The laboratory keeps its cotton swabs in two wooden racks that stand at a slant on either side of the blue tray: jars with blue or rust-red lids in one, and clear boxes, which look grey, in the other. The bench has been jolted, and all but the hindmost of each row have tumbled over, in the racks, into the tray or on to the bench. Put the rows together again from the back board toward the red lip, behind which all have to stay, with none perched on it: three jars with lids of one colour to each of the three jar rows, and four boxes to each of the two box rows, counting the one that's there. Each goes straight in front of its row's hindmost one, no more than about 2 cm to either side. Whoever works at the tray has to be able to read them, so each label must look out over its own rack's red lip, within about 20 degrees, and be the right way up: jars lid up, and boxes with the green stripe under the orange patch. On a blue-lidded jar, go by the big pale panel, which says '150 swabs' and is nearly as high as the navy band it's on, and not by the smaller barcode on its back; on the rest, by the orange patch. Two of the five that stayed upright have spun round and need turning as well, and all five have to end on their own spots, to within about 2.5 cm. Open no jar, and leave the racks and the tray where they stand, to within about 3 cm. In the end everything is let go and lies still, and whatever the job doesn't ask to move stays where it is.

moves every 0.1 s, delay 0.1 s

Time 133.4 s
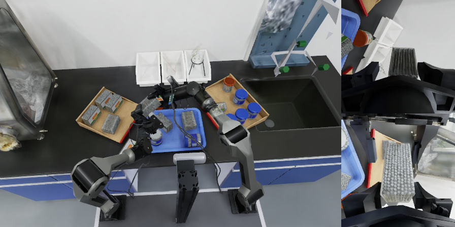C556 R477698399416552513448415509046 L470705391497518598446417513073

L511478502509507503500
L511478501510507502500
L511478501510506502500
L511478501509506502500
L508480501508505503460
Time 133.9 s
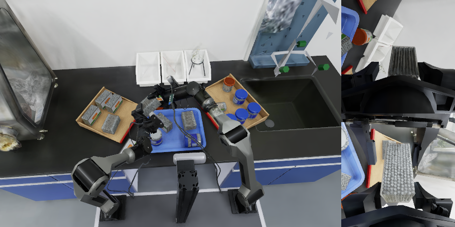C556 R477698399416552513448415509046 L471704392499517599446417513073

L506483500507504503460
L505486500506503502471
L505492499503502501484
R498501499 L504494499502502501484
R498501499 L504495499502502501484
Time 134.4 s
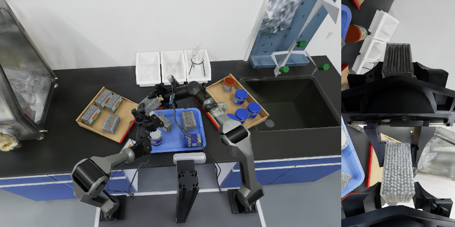C556 R478698399416552514449415509046 L471701393500512599448415510046

R498501499 L504495499
R498502499 L503496499
R499502500 L503497499
R499503500 L503498499
R499503500 L503498499
R499503500 L503499499
R499503500 L502499499
R499503500 L502499499
R499503500 L502499499
R499503500 L502499499
R499503500 L502499499
R500502500 L502499499
R500502500 L502500500
R500502500 L502499500
R500502500 L502500500
R500502501 L502500500
L502499500
L502500500
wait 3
R500501500500500500527
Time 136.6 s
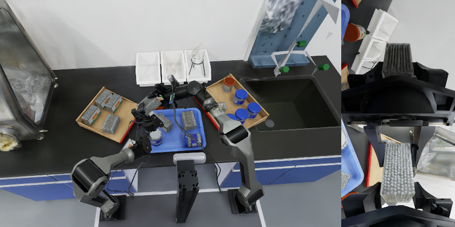C556 R478697399416552514449414509046 L471700393501511599448415510045

R500501500500500500527
R500500500500500500518
R503493500 L486505504498495497490
R504491501 L484506504497494497490
R504492501 L487505503497495497490
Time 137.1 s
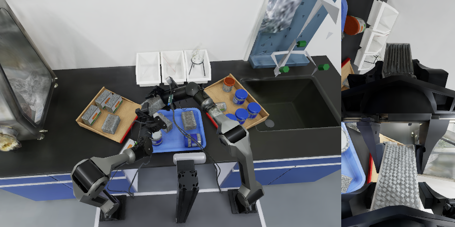C556 R476700399416553512448415510070 L476699392507508599452413511045

R504492501 L489505502498496497490
R503493501 L493503501499497498490
R503495501 L497502500
R501498500 L498501500
hold
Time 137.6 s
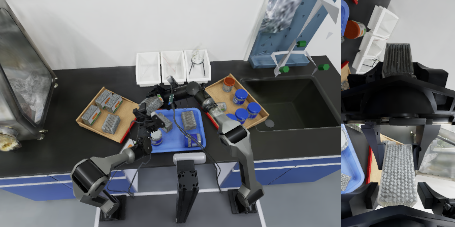C556 R477698399416552513449415509070 L473700392503510599449415510045

R508496498
R515492496
R527488495501500499500
R534487493501500499500
R525492494
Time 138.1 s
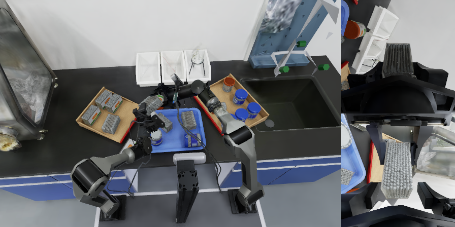C556 R485693399416552516448415507070 L473700392502510599449415510045

R526495494503499498514
R530498494506499498514
R534499495508499497507
R537498497512500497500 L503505507496502498490
R538499498514500496500 L506509514494503495490
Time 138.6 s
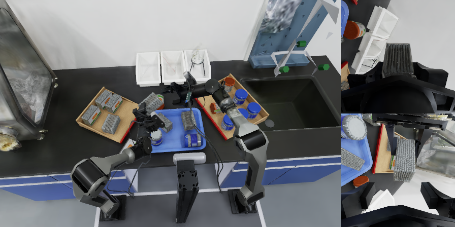C556 R499689397418553522445416497083 L472700392502510599448415510045

R530502500512501497500 L509510515493504495490
R531502501513501496500 L513514520490506493490
R534503501515502495500 L515517526487508491490
R526504502511501496500 L513514521489507492490
R527504502512502495500 L511516524487507491490
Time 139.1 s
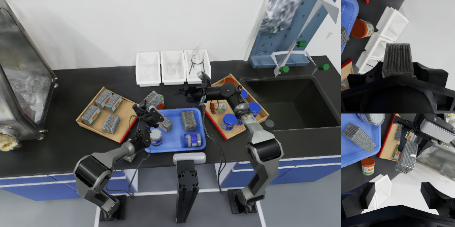C556 R513686397421551534441422479083 L473705400507521597440423521045

R530504501514502494500 L509519528484507489490
R536503500516502492500 L504522532481506487490
R538502500518503491500 L499523532479505487490
R536502500517503490500 L493522529478504487490
R535503500517503490500 L488520527477503487490
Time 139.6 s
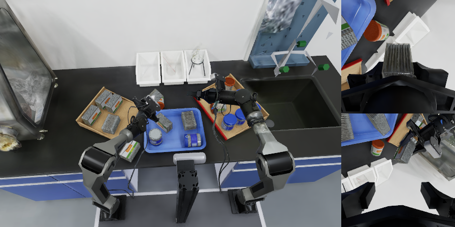C556 R530682395428547551432439459083 L473716414518544588429443543045

R533503500516503489500 L481519523477500487490
R533504500515504489500 L476517520477499488490
R521507503508503493500 L485509511484499491490
R520508503507503493500 L483506507485498491490
R521508502508504492500 L478506507484497491490
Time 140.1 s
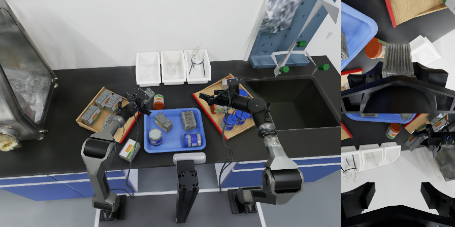C556 R541678393435542564424460449083 L462725421522562575423464552045

R519509503506503493500 L483503505486497491490
R519508504506503493500 L475503504485495491490
R520508504507504492500 L472502502484494492490
R519509504506504493500 L476501500485495492490
R519509504505504493500 L474500498485495493490
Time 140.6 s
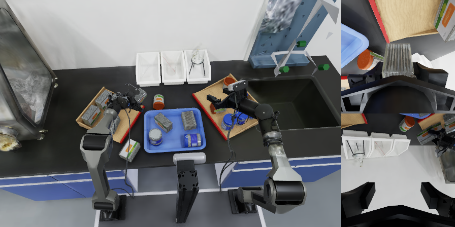C556 R550674390444536574418482446083 L448732425521576562416481551045

R517509505503504494500 L477498497486495493490
R515510506502504495500 L480497495488495493490
R513512507501503496500 L486495494490496493490
R511514508499503497500 L491493494492497494490
R509515509498502498500 L495491494493498494490
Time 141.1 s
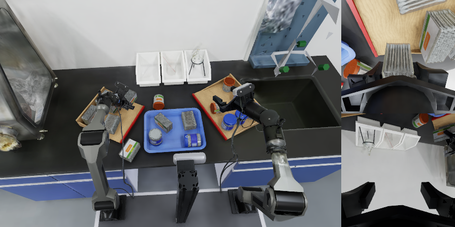C556 R556671388449532580415496447083 L437735425518583553412490546045

R508515510497502500500 L497491493494498494490
R507516511497502500500 L499490493495499494490
R506516511496502500500 L501490493495499494490
R506516511496502501500 L502489493495500494490
R507516511496502501500 L502489493495500494490
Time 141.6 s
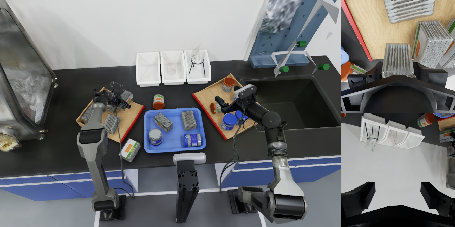C556 R558669387451530582414503448083 L431736425517586549410494542045

R507517511496502501500 L503489492496500494490
R505518512495502501500 L506489492497500494490
R504518513494502502500 L509488493498501495490
R503518513494502503500 L511488493498501495490
R502519513493501503500 L512488493498501495490
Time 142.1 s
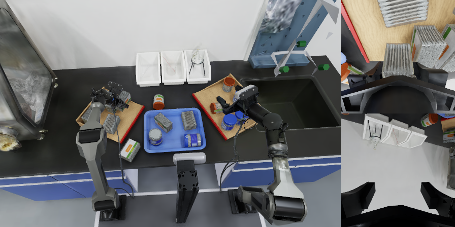C556 R559669387453529583414506449083 L429736425516587547409495541045

R502519513493501503500 L512487493498502494490
R501518511494501503500 L512487493498502494490
R501512508496501502500 L511488494499502495490
R500506504 L508490496500501497490
R498502501 L505492499
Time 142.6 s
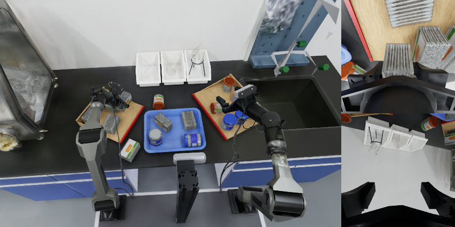C556 R560673390454532583413503450083 L431735423519587545409499541045

L503495499
L501498500
hold
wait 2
L498508499
L496516499
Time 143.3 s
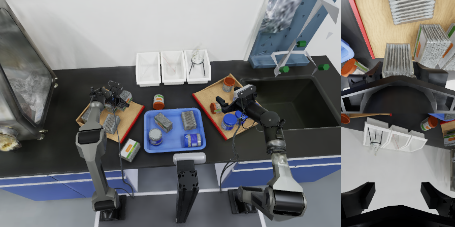C556 R559674390453533582413502450083 L431734423520587546409500541045

L495523499
L494526499
L492527499
L492528499
L492525501
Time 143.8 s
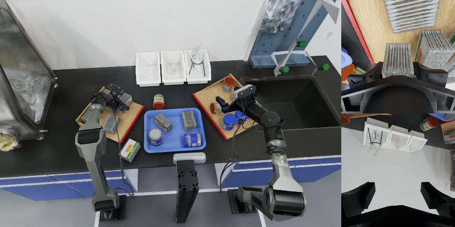C556 R559674390453533582413502450083 L431739422521586546409500542045

L493523502
L494520502
L495518501
L496515499
L497512499
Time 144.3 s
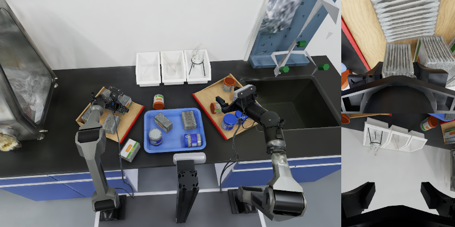C556 R559674390453533582413502450083 L429744423521586546410499543045

L497511499
L497510499
L497510499499499500514
L497510499499499500510
L498508498499499500506
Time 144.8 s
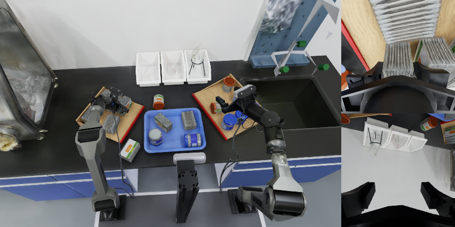C556 R559674390453533582413502450083 L429745423521586547409499542055

L499508497
L500506498
L500503499
hold
hold
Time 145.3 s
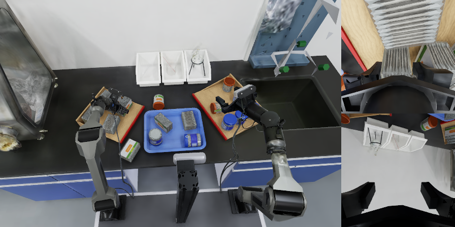C556 R559674390453533582413502450083 L428747423521586546409500541055

L500491499
L500482499
L497469499501499501500
L492456499502498502500
L477453500505493506530
L463457500507488509530
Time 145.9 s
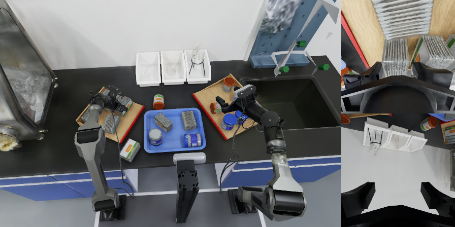C556 R559674390453533582413502450083 L426738423518586548408498539068

L454467500509486511517
L451475499510485511500
L460483499509488510500
L461485498510488510500
L458484497511488511500
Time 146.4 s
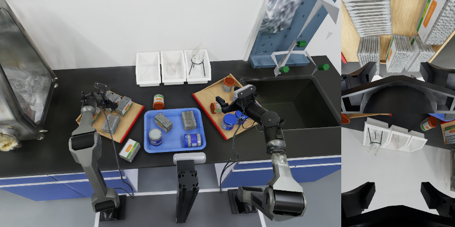C556 R559674390453533582413502450083 L411731421500583556404484523084

L461484497511490511500
L459482496512490511500
L458481494514490512500
L463482495513492511500
L463480492516494512500
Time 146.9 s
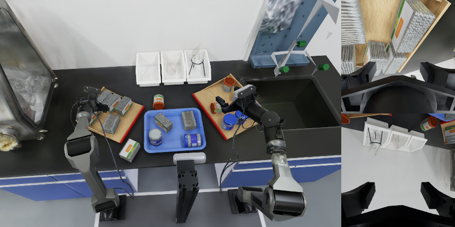C556 R559674390453533582413502450083 L395728416480575563405470505084

L463479488519495513500
L472480493516497511500
L483480491518503509500
L491481488521507507500
L508487484522513502500
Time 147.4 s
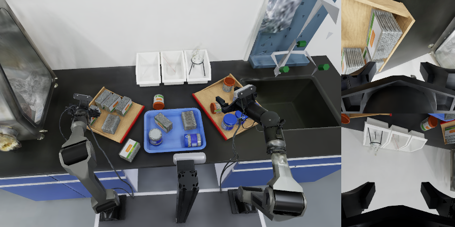C556 R559674390453533582413502450083 L384725407468559574409460492084

L522492483520518497500
L535500483514520492500
L540506484510520489500
L535507488507516489500
L535512488504514488500
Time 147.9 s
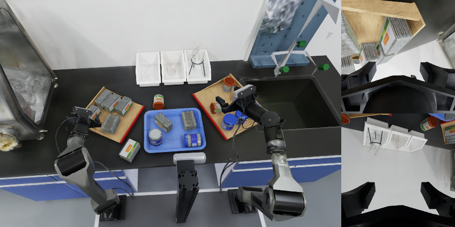C556 R559674390453533582413502450083 L393727398489547587405468505084

L534516486501513487500
L532516486500512487500
L530517486499511487500
L528517488499510487500
L525517489498508488500
